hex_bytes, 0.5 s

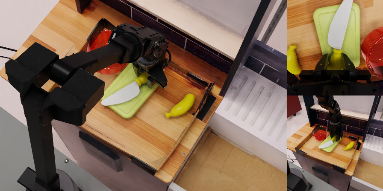R 8 813 351, 1 100 1, -68 0 73, 29. Camera 839, 0 93 36, 100 0 0

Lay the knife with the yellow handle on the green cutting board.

7ED7FF7F78187E07E43F2
